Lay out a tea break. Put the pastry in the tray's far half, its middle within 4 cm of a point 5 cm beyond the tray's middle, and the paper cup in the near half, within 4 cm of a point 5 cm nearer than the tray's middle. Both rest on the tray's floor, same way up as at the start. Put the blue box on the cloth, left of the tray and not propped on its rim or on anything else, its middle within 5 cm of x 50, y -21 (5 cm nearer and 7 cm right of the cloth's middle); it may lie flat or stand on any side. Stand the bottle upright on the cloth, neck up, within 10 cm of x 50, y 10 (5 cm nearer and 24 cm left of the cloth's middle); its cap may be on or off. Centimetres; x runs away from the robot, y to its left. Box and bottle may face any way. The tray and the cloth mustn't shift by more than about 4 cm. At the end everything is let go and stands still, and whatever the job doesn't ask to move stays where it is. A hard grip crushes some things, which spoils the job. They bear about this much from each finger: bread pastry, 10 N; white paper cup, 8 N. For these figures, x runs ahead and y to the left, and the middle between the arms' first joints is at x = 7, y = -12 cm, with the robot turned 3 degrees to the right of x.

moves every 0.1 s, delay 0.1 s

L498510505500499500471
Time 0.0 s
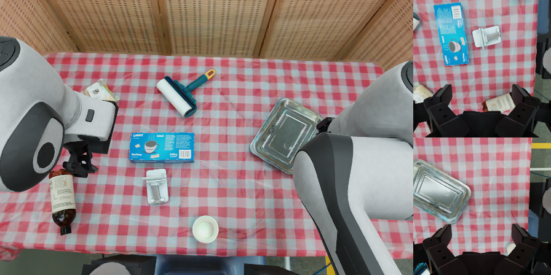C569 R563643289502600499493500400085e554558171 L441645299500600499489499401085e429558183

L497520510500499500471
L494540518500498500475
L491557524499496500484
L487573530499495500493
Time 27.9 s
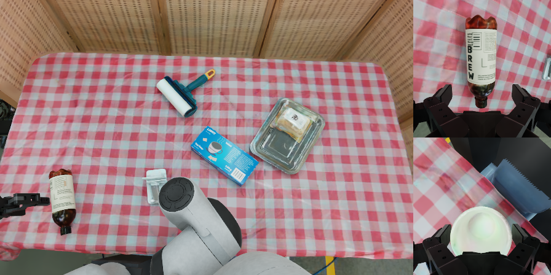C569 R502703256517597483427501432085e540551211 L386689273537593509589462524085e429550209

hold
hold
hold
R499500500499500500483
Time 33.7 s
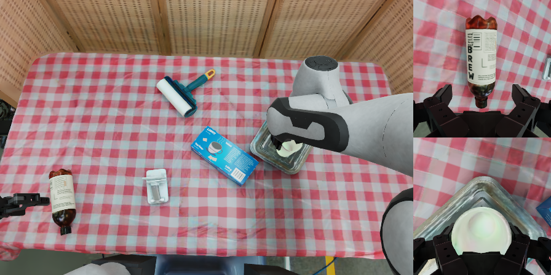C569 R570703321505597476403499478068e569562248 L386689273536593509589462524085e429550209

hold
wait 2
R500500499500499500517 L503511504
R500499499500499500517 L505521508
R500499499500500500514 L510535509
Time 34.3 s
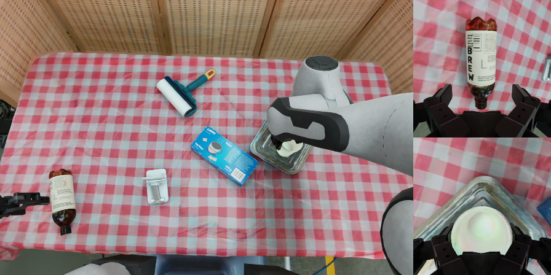C569 R570703321505597476403499478075e569562248 L386689274536593511589462525085e428550210

R500499499500500500506 L513546507
R500488499 L513548502498503500500
R500477499 L511546498498503500500
R499456499 L508539496498503500500
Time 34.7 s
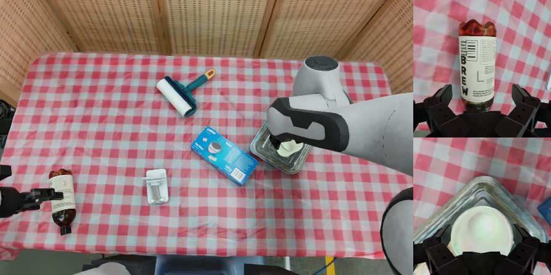C569 R570703321505597476403500477085e569561247 L391699278536592512589462525085e424550219

R499437497 L507533495498503500500
R497421495 L506529495498503500500
R495412493 L507527497498503500500
R494417491 L504520498499503501500
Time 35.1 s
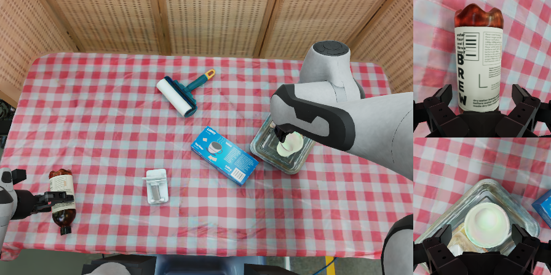C569 R572689323507597477402502479085e565558240 L394707277536592512589462525085e420552229

R493425490498498502500 L502514499499503501500
R492442489498498503500 L499509500
R491456489498499504500 L498506501
R490473490497499504500 L498505501
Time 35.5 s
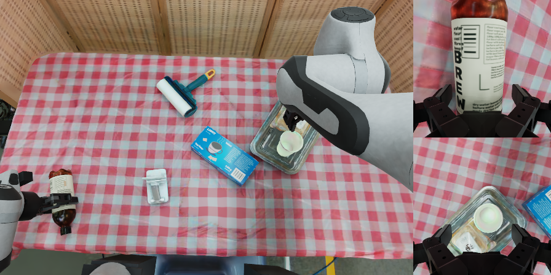C569 R572668323509597479402504478085e560553230 L395710276536593511589463525085e419552234

R490485490497499504500 L498504501
R491492491497499504500 L498504501
R490495491497499504500 L498504501
R490495491497499504500 L499503500
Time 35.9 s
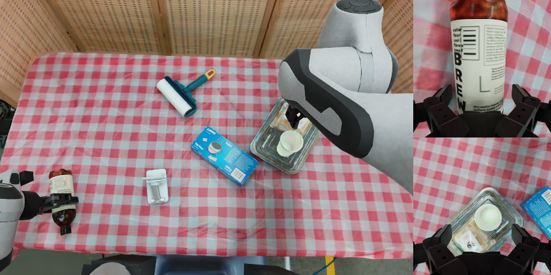C569 R572664323509597479402504478085e558552227 L395711277536593510590463524085e418553235

R490495491497499504500
R492494493497499504500
R495494496
R498495498 L499498500
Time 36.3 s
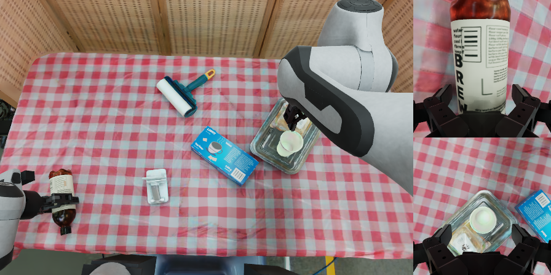C569 R570663321505597476403500478085e558552227 L395712277536593509590463523085e418553237

R500498500 L500498500
R501500500
hold
R502501500 L501498500
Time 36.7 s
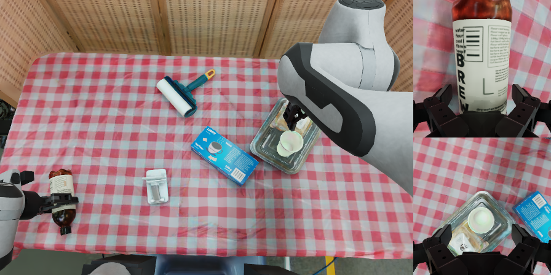C569 R570662320505597476403499477085e558552226 L394712277536593509590463524085e418553237

hold
hold
hold
hold
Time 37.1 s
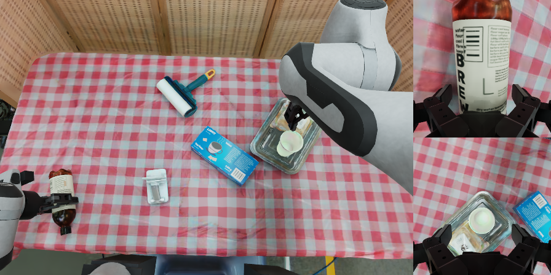C569 R570663320505597476403499478085e558552226 L394712277536593510590463523085e418553237

hold
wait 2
L502500499
L502500498
L502500498499500499460
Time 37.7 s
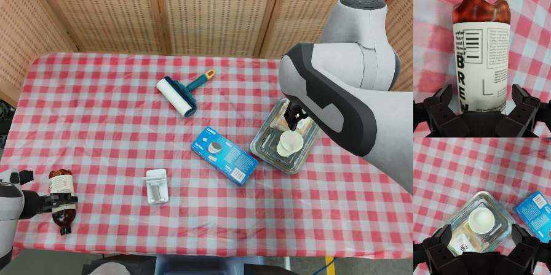C569 R570663320505597476403499477085e558552226 L394711277536593510590463523085e418553236

L501499499499500499460
L501500499500500499460
L501500500500500499460
L501499500500500499460
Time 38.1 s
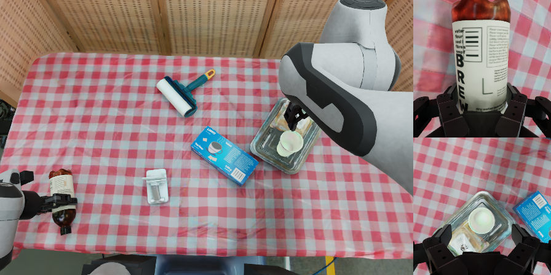C569 R570663320505597476403499477085e558552226 L394711277536593510590463523060e418553236

L501499500500500499460
L499491502499500499460
L497483505499500500460
L494470510
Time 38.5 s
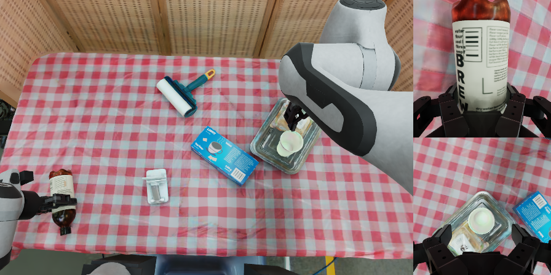C569 R570663320505597476403499477085e558552226 L395711276536593509590463523060e418553235

L490458516
L489453519503498500490
L488451520504497500490
L490463516504497500490
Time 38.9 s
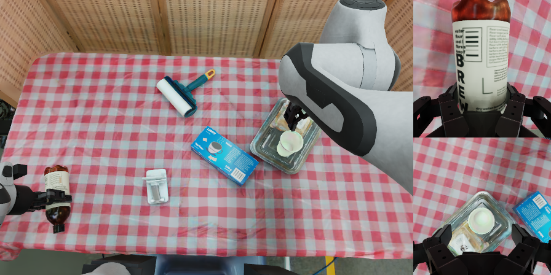C569 R570663320505597476403499477085e558552226 L393703278537593506590463523060e421551226

L493476512503498500490
L495487508
L496493506
L496495505
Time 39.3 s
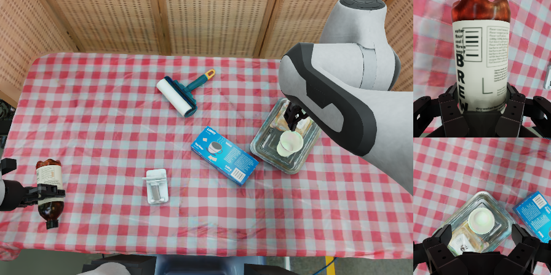C569 R570663320505597476403499477085e558552226 L392696281537593509590462523060e424550219

L496495505
L496495506
L497495506
L498496505
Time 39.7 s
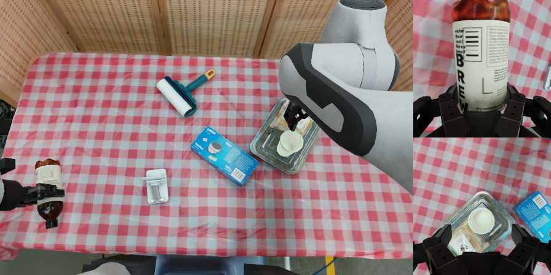C569 R570663320505597476403499477085e558552226 L391696281537593509590462523060e424550219

L499498503
hold
hold
hold
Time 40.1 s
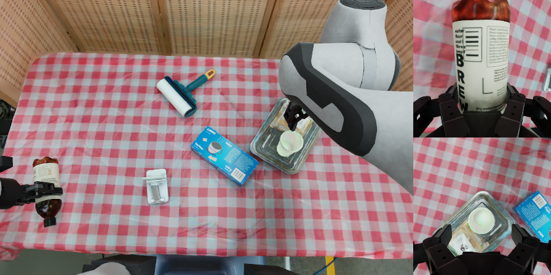C569 R570663320505597476403499477085e558552226 L391695282536593510590462524060e424550219

hold
hold
hold
hold
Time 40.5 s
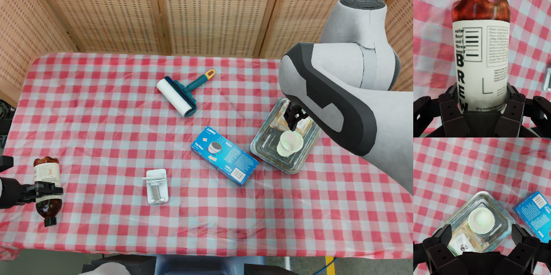C569 R570663320505597476403499477085e558552226 L391695282537593510590462523060e424550219

L504493502497498498490
L509486505495496495490
L518483513490492490490
L524483521486489485490
L531486527482487482490
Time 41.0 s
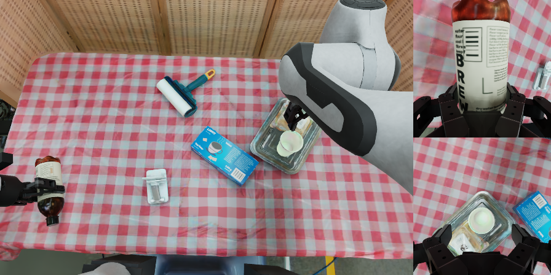C569 R570663320505597476403499477085e558552226 L395692283543590506585458531060e424550219

L534489531479486479490
L535494535477485477490
L536497536476484475490
L535498537475483475490
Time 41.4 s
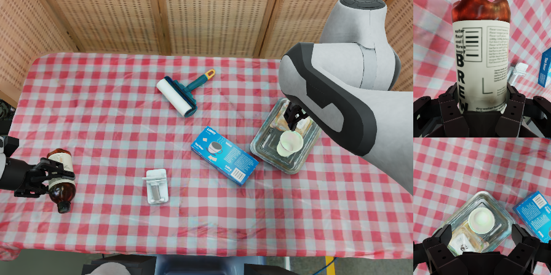C569 R570663320505597476403499477085e558552226 L407685290562578495567450554060e422551227

L535499537475483475490
L536498538476483474490
L536497538476483474490
L537497538476483474490
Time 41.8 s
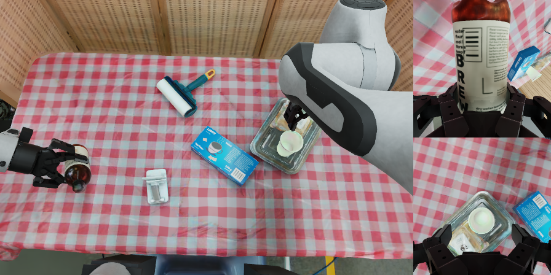C569 R570663320505597476403499477085e558552226 L417682297578562490547453574060e418554240

L537496538476483474490
L538496538477483474490
L538495538477483473490
L538495538477482473490
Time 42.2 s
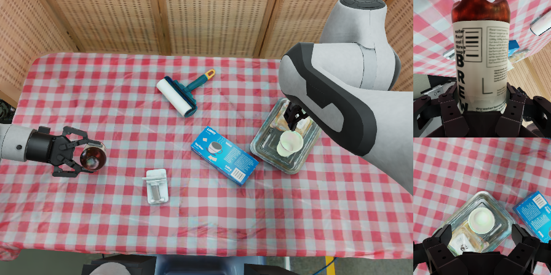C569 R570663320505597476403499477085e558552226 L428679306592539492523465591060e414560252

L538494537476482473490
L536498535477483474490
L534502534479483475490
L526518528483486479490
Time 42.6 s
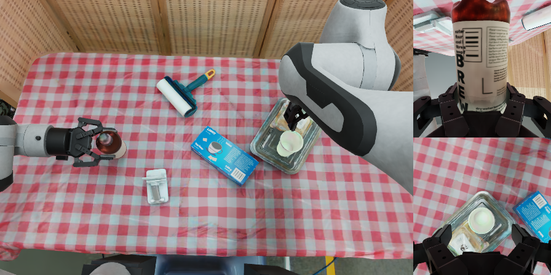C569 R570663320505597476403499477085e558552226 L441676316599513503499488599060e412566263

L519531522487489483490
L511538515492493488490
L505539512496495492490
L502528510498496494490
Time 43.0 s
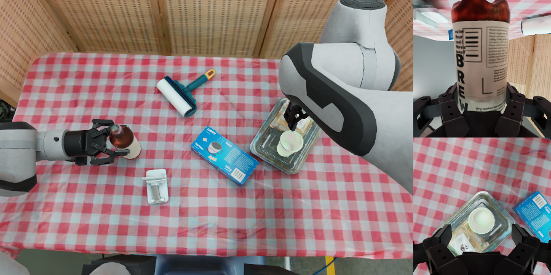C569 R570663320505597476403499477085e558552226 L446683319600505509491499600060e410573270

L500516509500496495490
L501507508502497495490
L501502507502497496490
L502500506502497496490
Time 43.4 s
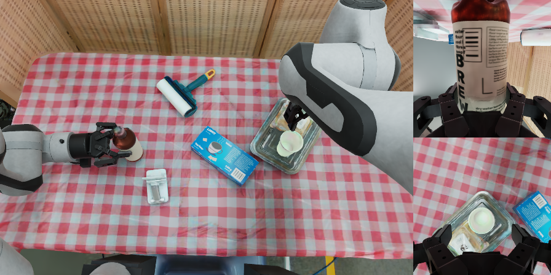C569 R570663320505597476403499477085e558552226 L446689320600504509491501600060e408577274

L502501505502497496490
L502502504502497496490
L502503502501498497490
L501503501
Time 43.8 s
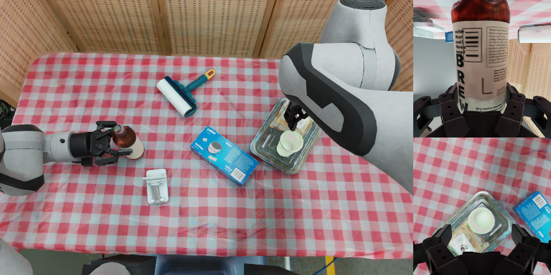C569 R570663320505597476403499477085e558552226 L446688321599501511489500599060e407578275

hold
hold
hold
hold
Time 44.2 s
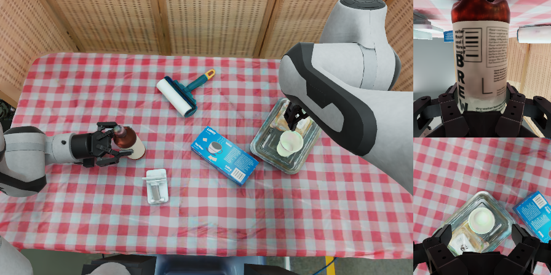C569 R570663320505597476403499478085e558552226 L446689321599500512488500599060e407580275

hold
hold
hold
L500499499500500500525
L500498499500500500525
